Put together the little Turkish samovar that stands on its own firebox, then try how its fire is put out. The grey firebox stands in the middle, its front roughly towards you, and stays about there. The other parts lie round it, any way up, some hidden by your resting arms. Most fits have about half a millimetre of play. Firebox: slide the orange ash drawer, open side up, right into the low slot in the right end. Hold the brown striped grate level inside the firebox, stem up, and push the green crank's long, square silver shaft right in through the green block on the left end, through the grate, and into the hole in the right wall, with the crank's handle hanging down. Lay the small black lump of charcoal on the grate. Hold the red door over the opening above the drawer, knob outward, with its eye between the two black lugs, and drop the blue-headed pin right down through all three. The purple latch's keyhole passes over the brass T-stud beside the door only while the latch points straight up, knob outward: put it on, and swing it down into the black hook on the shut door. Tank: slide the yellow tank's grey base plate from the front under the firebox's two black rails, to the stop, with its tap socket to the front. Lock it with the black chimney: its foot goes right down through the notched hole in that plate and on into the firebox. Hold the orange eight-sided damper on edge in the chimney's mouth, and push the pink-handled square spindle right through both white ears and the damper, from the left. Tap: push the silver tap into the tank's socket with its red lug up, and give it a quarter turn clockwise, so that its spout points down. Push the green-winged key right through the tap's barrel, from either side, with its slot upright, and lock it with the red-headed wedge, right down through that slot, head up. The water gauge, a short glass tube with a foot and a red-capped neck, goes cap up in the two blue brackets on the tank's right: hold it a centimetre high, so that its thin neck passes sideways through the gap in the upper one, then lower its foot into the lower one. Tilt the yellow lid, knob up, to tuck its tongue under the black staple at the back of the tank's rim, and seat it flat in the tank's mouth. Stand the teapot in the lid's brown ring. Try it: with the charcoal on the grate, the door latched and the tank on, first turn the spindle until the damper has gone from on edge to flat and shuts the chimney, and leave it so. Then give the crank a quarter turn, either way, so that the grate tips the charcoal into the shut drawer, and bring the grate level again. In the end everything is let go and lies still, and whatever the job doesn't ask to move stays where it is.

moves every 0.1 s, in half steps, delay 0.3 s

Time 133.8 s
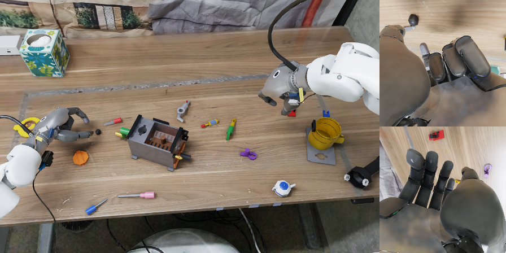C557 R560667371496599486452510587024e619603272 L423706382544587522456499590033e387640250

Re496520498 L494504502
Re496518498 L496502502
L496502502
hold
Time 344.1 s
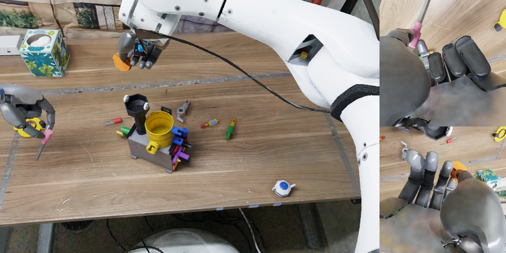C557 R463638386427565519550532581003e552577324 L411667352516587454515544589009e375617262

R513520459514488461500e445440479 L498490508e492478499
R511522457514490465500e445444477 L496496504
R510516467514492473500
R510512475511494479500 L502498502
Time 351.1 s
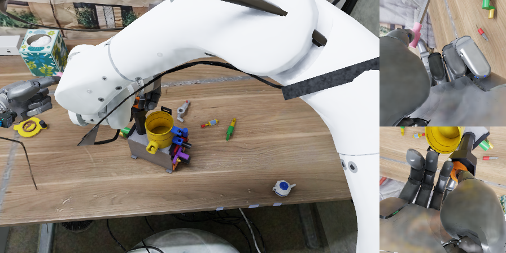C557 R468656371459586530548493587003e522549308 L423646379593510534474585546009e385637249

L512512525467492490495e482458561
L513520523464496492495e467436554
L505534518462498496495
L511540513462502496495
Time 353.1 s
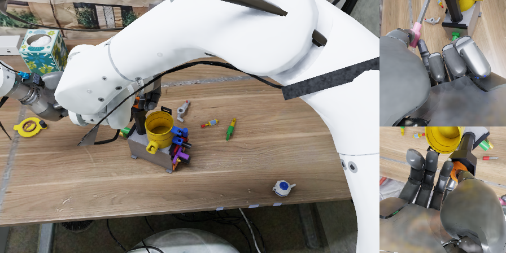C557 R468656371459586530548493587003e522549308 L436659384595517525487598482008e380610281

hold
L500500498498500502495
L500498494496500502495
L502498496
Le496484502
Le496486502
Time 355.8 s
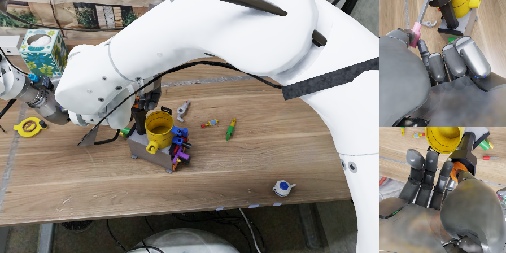C557 R468656371459586530548492587003e522549308 L442659381595519525485597480008e377601280

L504502498
L502502498
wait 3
L510500495
L519500491
L523500487
L523500487500502500496
L527500486e498486502
L531502484e498484502
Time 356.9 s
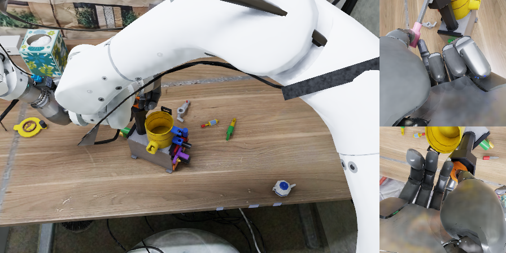C557 R468656371460586530548492587003e522549308 L444659380595520526485597481008e376600280

L529502482
L531502480
L533502480498506498496
L525502486
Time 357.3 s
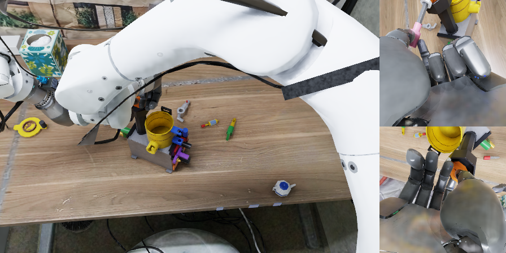C557 R468656371460586530548492587003e522549308 L446659379594520526484597481008e376599280

L515502491
L517502491e498486502
L519502489e498484502
L517502489
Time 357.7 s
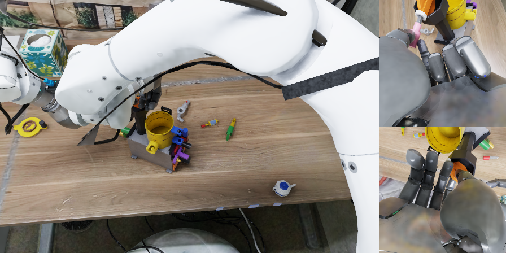C557 R468656371460586530548492587003e522549308 L451659377595520524484597481008e376598280

L513502491
L508502493
L504502494
L504502494
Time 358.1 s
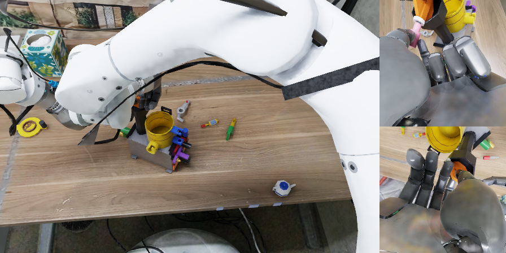C557 R468656371460586530548492587003e522549308 L454659376595520524484597481007e376597280

L504502494
L504502494
L504502494
L504502494
L504502494
L504502494
L504502496
L504502496
L504502494
R500500500500500500530 L504502494498500498537
R500500500500500500530 L504502496498500498537
R502498502500500500517 L504502496500500500522
R506498504 L496500504
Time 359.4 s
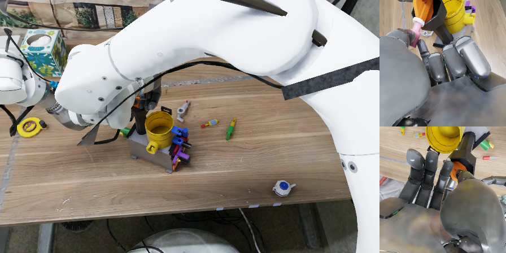C557 R468656371459586530548493587010e522549308 L454659376595520524485597481016e376597280

R506498504 L496500504
R504496504 L494498504
R504496504 L494498504
R502498504 L496500502
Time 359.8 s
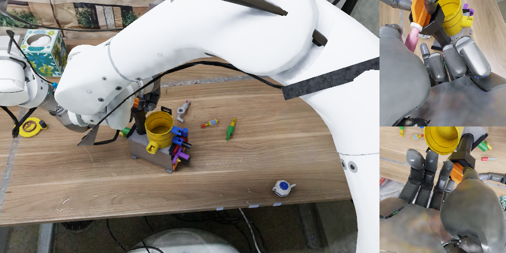C557 R468657370459586529548493587027e522549308 L455659375595519523485597481039e376597280

R502498504
hold
hold
hold
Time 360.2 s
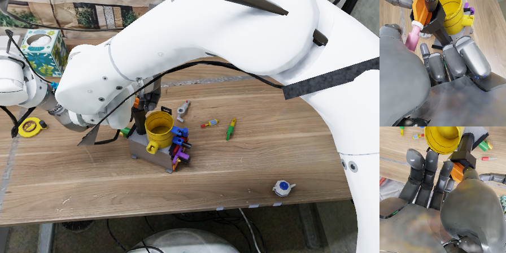C557 R468656371459586529548493587027e522549308 L454659375595520524485597481039e375597279

R504476496 L481494489
R511454491 L461490480
R517436485500500500511 L451482487502500500500
R521430481500498500511 L456478495506500500500
R513454487500498500506 L474484502
R515468489498494508500e535458486 L482474525512498501500
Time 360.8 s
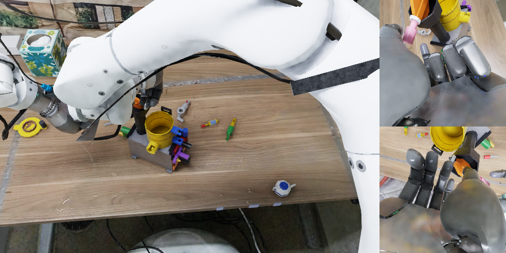C557 R470649370460587530549493587033e525544307 L448657372595520523485597481039e374595276

R521476485493490514500e563456492 L487462545522498499500
R533466490493490514500 L482452559526496500500
R523478491495496510500 L488470535514496501500
R513488491493494514500 L490468533516498501500
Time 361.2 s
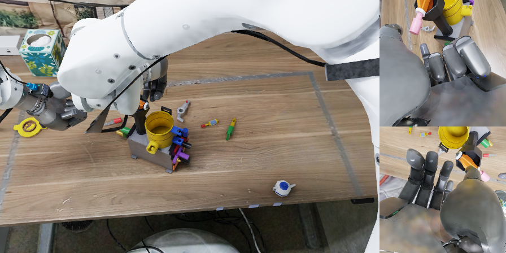C557 R474642367455585526545496589038e532537305 L444652377595518526484598491039e372594273

R511492491491488519500 L487456543522500501500
R519492491491488523500 L485448551526500500500
R521498489490488525500 L483446549526500500500
R521502489490488525500 L485444545528502502500
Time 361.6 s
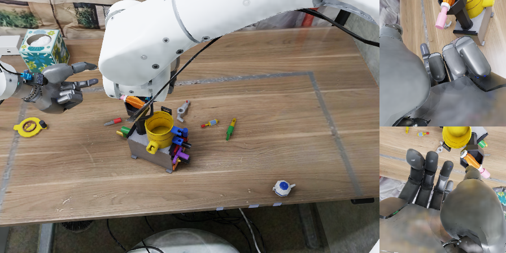C557 R477637367445581520539503592038e547533305 L441645385594515530483598504039e372593273

R521506491489490523500 L486450539524502502500
R521510491490490525500 L486446537524502502500
R522512495494488528500 L486440537528504504500
R522516493495490522500 L490450529524504503500
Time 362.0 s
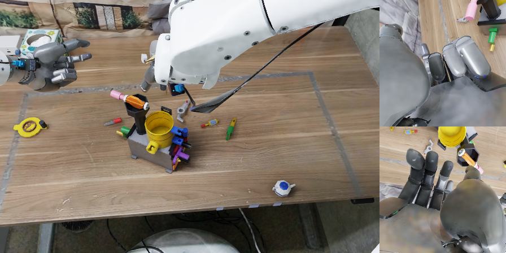C557 R480636367431572511529514595038e567535306 L438635394595510531482596523039e372592273

R524524494496488526500 L491448523526506504500e500512498
R522526497500484532500 L493438524532510506500e502514498
R522528493495492520500 L497454518520506501500
R522536495499490518500 L501456512520508503500
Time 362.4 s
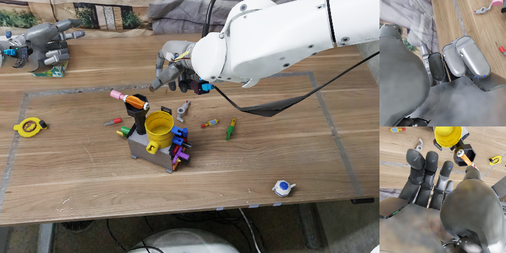C557 R483636368419558503516517597038e585543304 L435624400595508529480589541039e372592272

R516530505508480527500e567582480 L501450510528514508500
R530554508508478527500e565598480 L502444506531516510500
R533564514511478523500 L500448502531516512500
R527564516513476517500 L504458492529518514500
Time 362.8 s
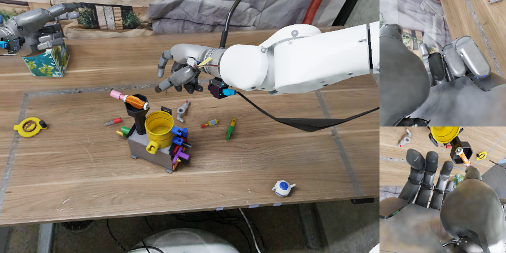C557 R486639369410544495501514599038e598555301 L435614403597508523480579558039e372593272

R527566520517476511500 L507464488527520514500
R523566521520474505500 L507476480525522516500e500514496
R519568523522474499500 L507484478525520518500e500516494
R512562525522474495500 L510492473523522517500
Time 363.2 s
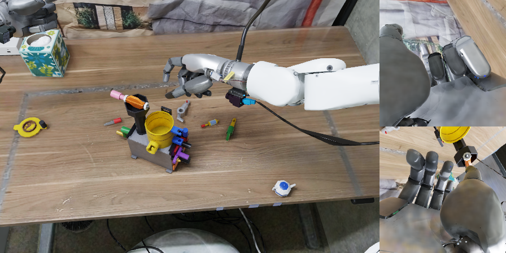C557 R490648372408534482481499598038e604570301 L436605402598514512482562576039e372594271

R508558527522474493500 L512498469521524519500
R506556526525474490500 L506512464517522521500
R504554526525474486500 L504522462517522523500
R500550524523474483500 L503536458514522525500
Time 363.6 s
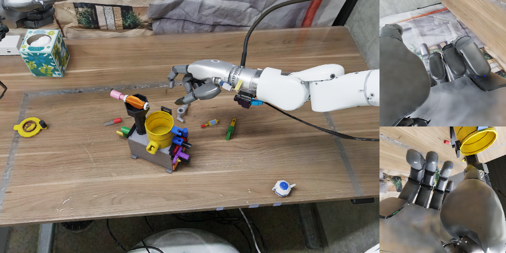C557 R494660377413541471462484591038e599579307 L438603396596528499488545588039e372595270

R498548526523476481500e458532529 L501542458512524525500
R498546524521478479500e458526525 L495552456508522525500e501518492
R497542524519480479500 L491556457506522526500e501518492
R493526514513486487500 L496534474505514514500
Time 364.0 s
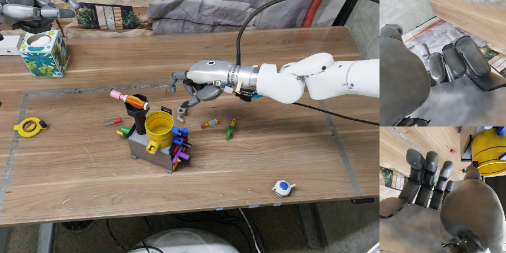C557 R495670382425557465444474579038e591584313 L439609388588545487496533594039e371595268

R491522513511488487500 L493530478503512512500
R495532514513486481500 L488550467503516520500
R493528512513488483500 L488548471503512518500
R495526512511488483500 L484548473501510518500
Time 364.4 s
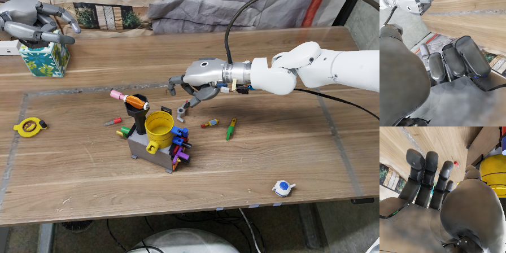C557 R496677386437569465433474569038e584587317 L438617381579558479503529596039e371597267

R497530514513488481500 L480556467501514522500e501516492
R495528514513488481500 L482554467499514520500e502520494
R493526512511490481500 L480550471499512518500
R495524514511492479500 L476552470499512520500
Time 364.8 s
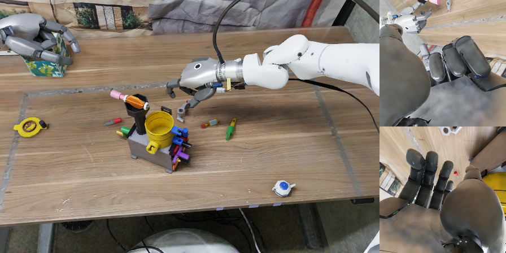C557 R496682389450580467424477560038e579587319 L434628374565571473508529595039e371597266

R493524516511490479500 L472556468499512520500
R493524512511490479500 L468558468497510520500
R493526514511492477500 L466558468495510522500
R493526512511492477500 L466558468495510522500e502518494
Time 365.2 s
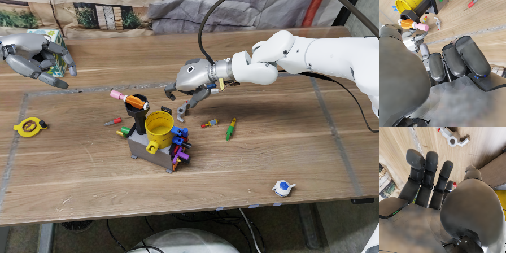C557 R495688392464589472417484554038e573586321 L430639368552579468513530594039e371599265

R490514503507494486500 L479536481497506512500e504522496
R491518509507496486500 L481532483497506510500
R495526516509496481500 L469542478497508516500
R489530515511496479500 L466550474495508518500
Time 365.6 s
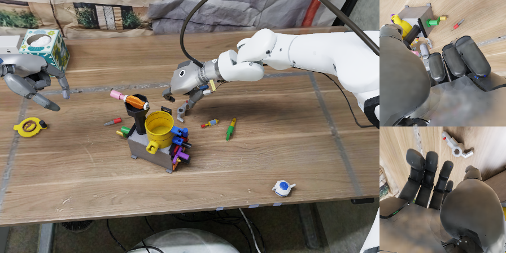C557 R495692395478595477413492549038e568585323 L424650362539584462514535593039e371600264

R492524505507496486500 L475536478495506512500
R494528504502496492500e484526501 L479528483497504510500
R498534506 L477528485497504510500e502520494
R492534505 L479528485495502510500e504524496
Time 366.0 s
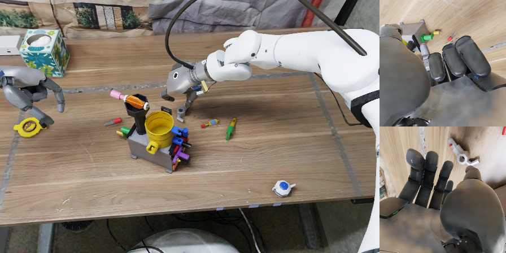C557 R494696398490598483412499547038e563586323 L418657358527587459515539591039e371602263

R492528501 L487518489498502506500
R494524502 L488512493500502506500
R494520500 L490512493
R494518498 L490512493498502504500e504518498
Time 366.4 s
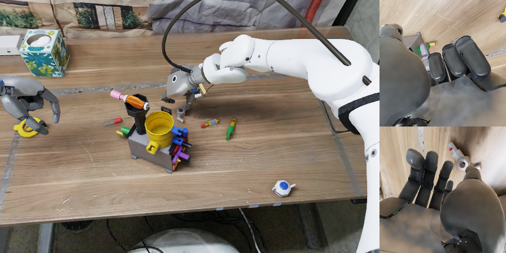C557 R495701400492598484411500547038e560590323 L414662355521588457515541590039e371604262

R494516498 L490512493e506522500
R494516500500500498500 L496508496498500502500
R494516500 L492508496500500504500
R492510496 L496506496
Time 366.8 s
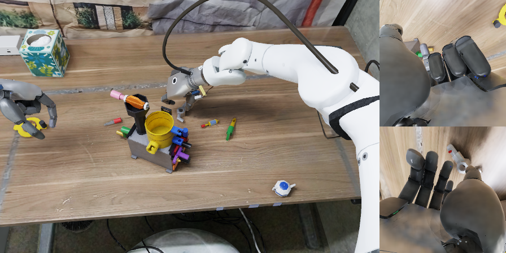C557 R495704402492598484412500547038e558594323 L412665354517588455515542589039e372605262

R494506496 L498504498e504512500
R494504494 Le504514502
R494504494 L504500502
R494504494
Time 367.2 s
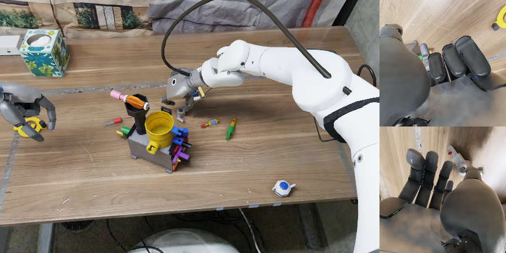C557 R494705402493599485412501547038e556596323 L410666353514588455514543589039e372607261

R494504494
R496502494
R498502496
hold
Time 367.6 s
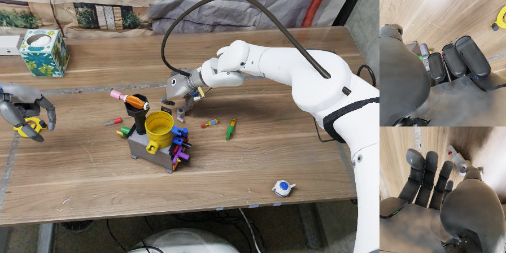C557 R494706402493599484412501547038e556596323 L411666353515588455514543589039e372608261

hold
hold
R504516504
R504528506
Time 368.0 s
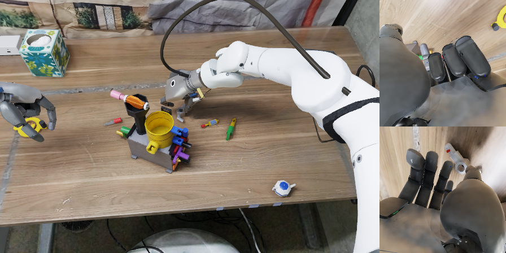C557 R494706401493598484411501546038e555597323 L411666353515588455514543589039e372608261

R502534504
R502530500498502500500
R502524500
R502520500
R500518502
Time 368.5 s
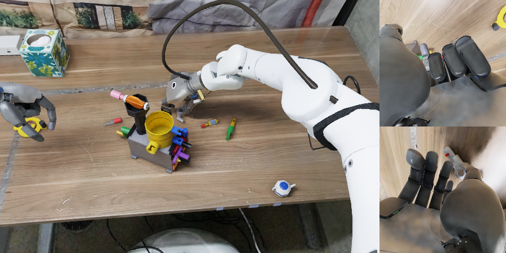C557 R494711403493598484412501547038e552602322 L411666353515588455514543589039e372608261

R500516502
R500516500e490520493
R500516500e492518494
R496508500500502504460e496510496
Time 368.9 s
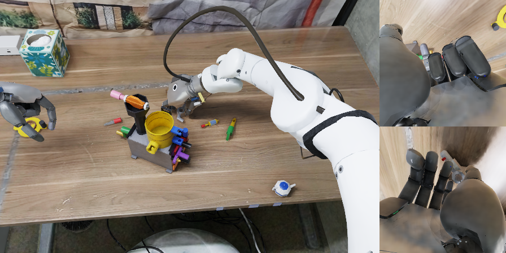C557 R495714403492598484412501548039e549607320 L411666353515588455514543589039e372608261

R492502499500502504460e506496502
R500502498500500500481
R504500500500500498481e508490504
R502500500500500500481
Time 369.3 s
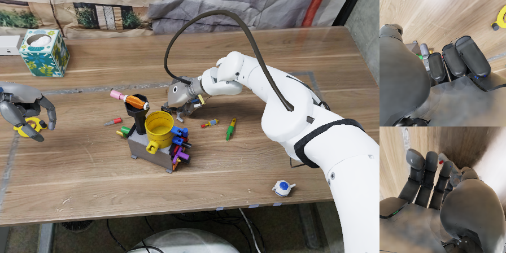C557 R494716403491598484412500548024e546611319 L411666353515588455514543589039e372608261

hold
hold
hold
hold
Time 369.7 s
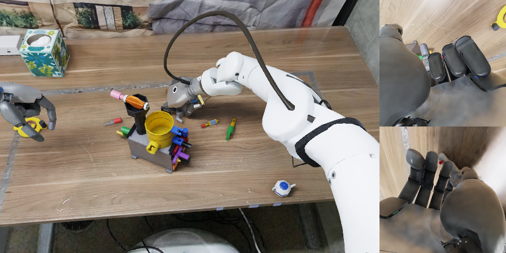C557 R494716403492598484412501548024e547610319 L411666353515588455514543589039e372608261

R502478500 L520502497512504493500
R502454502 L542504497525508484500
R502428504 L551508487525512482500
R499414508 L547512485521510483500e504534468
R499424508 L539508488517508487500e510542475
